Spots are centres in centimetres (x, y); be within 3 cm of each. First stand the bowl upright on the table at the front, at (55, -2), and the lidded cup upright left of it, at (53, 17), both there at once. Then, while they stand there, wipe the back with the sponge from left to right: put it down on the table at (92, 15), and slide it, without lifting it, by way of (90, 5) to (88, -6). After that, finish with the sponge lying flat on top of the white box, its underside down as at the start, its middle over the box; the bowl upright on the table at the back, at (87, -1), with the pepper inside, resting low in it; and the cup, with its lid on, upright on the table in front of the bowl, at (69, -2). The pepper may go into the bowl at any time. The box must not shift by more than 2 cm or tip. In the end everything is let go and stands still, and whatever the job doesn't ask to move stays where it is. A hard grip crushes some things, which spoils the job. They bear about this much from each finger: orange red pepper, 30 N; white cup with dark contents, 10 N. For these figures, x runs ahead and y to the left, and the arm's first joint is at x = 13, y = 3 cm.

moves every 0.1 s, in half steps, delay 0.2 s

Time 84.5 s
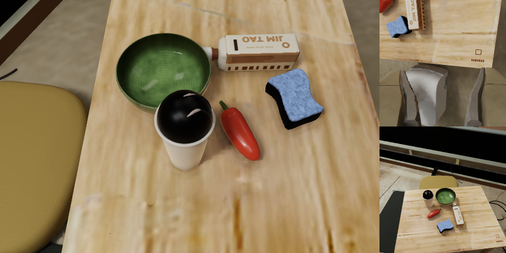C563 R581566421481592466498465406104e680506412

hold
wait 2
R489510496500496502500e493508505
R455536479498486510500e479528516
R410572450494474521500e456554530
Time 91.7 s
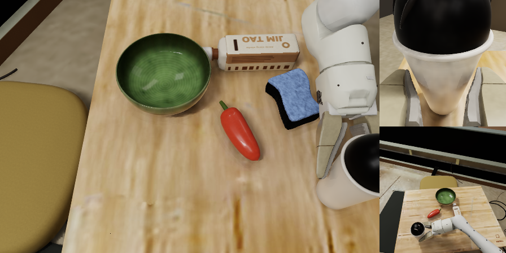C563 R565621289501531405600499501097e636583417

hold
hold
R498492530e513490507
R497474581e541474518
R493468600e551468522
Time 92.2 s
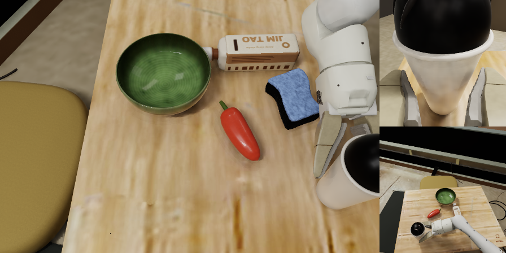C563 R565620289501531405600500501103e637582418

R492480562e532480512
R494492519
R497498504
hold
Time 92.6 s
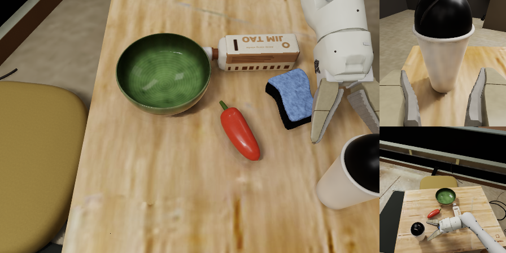C563 R565616302501531405600500501103e643578420

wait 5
R498514512512494500500e488480500
R489544549542486504500e459432500
R469564598576480508500e432376493
R445546640594480510500e420342483
R429510647590484511500e426348472
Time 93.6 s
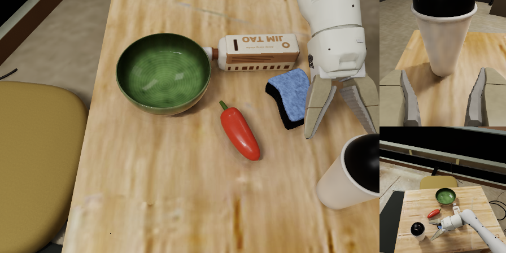C563 R563623310506550413600500507103e639570420

R441486605561492510500e450392474
R471484543526496505500e476450485
R494496509506498501500
hold
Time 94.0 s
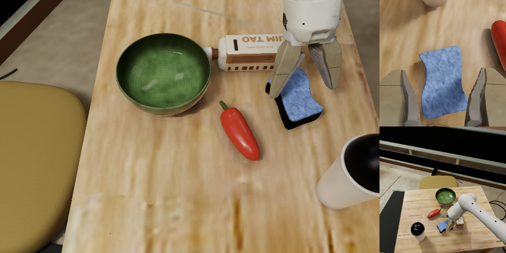C563 R553626334508586449599500516103e628547417

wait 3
R500522500e496516501
R500560500e493546503
R502572498e493558503
R505544497e496538501
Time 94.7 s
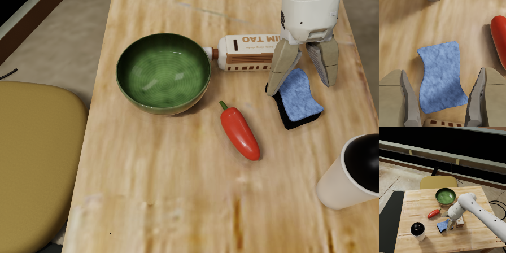C563 R552628335508587451599500516103e627547416

R501512496
hold
hold
hold
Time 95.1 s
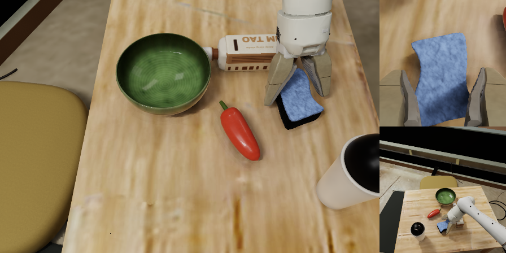C563 R553635335509586450599500516103e627553417

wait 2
R500500500500500500492
R500500498500500500492
R500500498500500500484
R500502500500500500484
R500502500500500500484
R502500500500500500484
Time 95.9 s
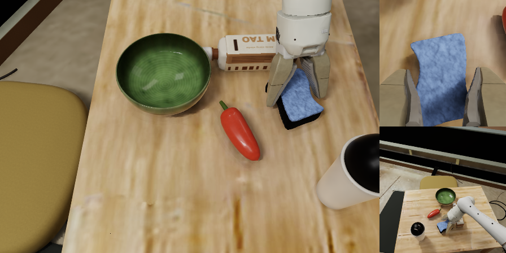C563 R552635335508586450599500516088e627553417

R502500500500500500484
R500500500500500500484
R500500500500500500484
R502502500502500500484
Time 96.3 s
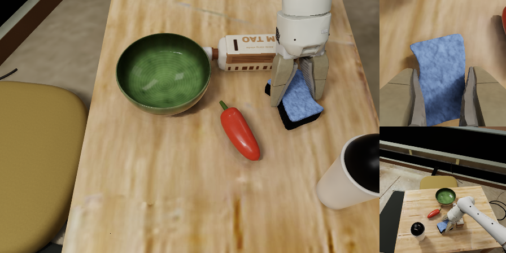C563 R552635335508586450599500516071e627553417

R502502502502500500484
R500500502500500500492
R500500502500500500492
R479484494502506498492e483490493
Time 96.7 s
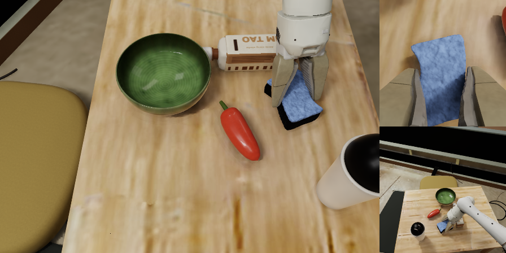C563 R552635335508586450599500516068e626553416

R423442475504516499490e446464471
R365384442504526503490e407436444
R343342407499530504484e391418422
R361340394497526504492e400422418
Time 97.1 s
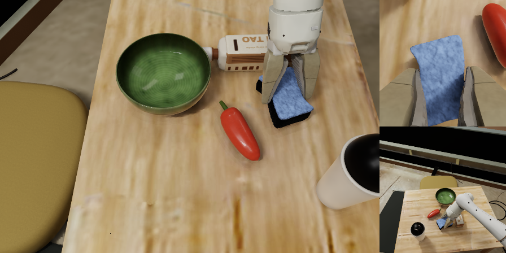C563 R543629333505587451600498506065e621549413

R410384416497516504492e430444438
R462444454497504504492e467474469
R490482486
R496494497
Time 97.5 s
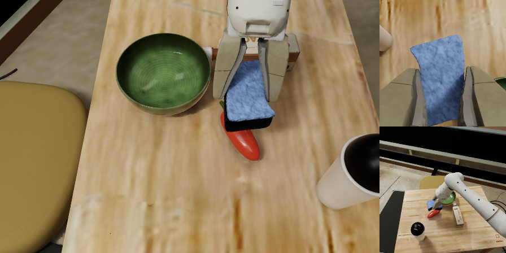C563 R520604317495587450599499490065e605537401

R498494498
R498494498
R498496498
R498496498
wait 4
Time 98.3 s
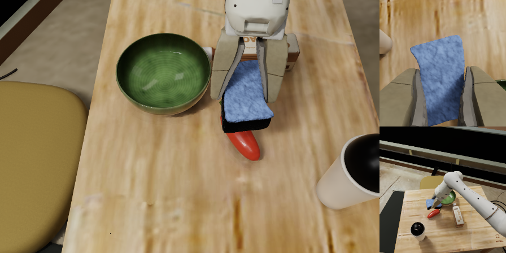C563 R520603316495586450599500490065e603537399

R476514487500504500490e482514488
R416550458498516502490e440552462
R364606423496526501490e400598426
R356654401496530497490e385626401
R388670401500528492490e400622395
R439632427501518492490e436588421
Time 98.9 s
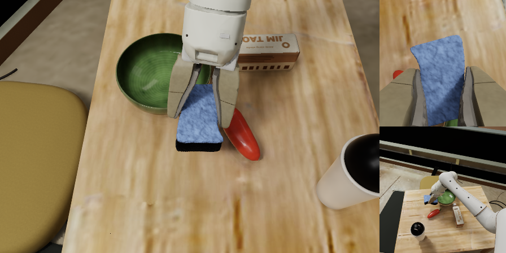C563 R499615309485586451597503475064e592547392

R481566462501506496490e473542462
R498520487
R502510500
R504510501
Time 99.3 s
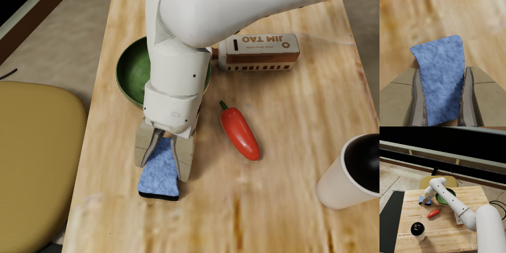C563 R487634298482586453593500465064e580561379

R504510501
R502510500
R504508501
R504508501
R504508503
R504508503
R504508501
R504508501
R504508503
R504508503
R504508503500500498521
R504508503500500498521
R504506503500500498514
hold
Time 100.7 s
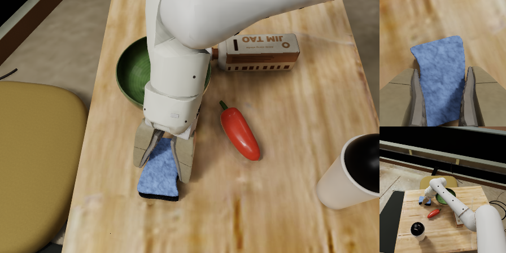C563 R487635297482586453593500464076e580562379

R498496500
R498496500
R498496500
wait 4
R498446500e500468500
R498352500e502410498
R496320499e507394497
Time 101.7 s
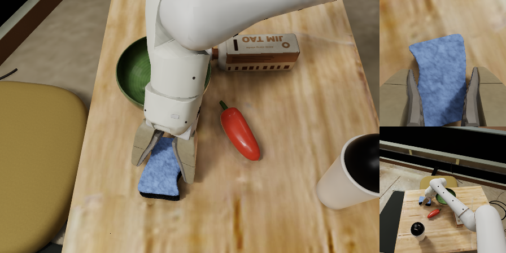C563 R487634298483587453593499464083e580560378

R494390501e504436499
R495468503
hold
hold
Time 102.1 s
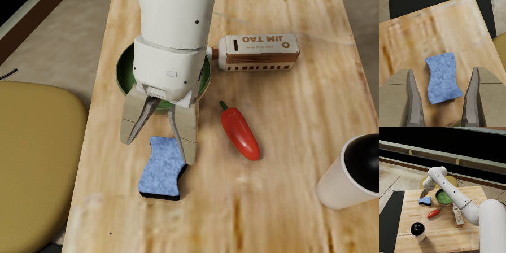C563 R487610297483586453593499464083e581547378

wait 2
R497502514500504498500e503500505
R493502548500518492500e510500514
R486504593499538484500e519502528
R482504639498556477500e529502540
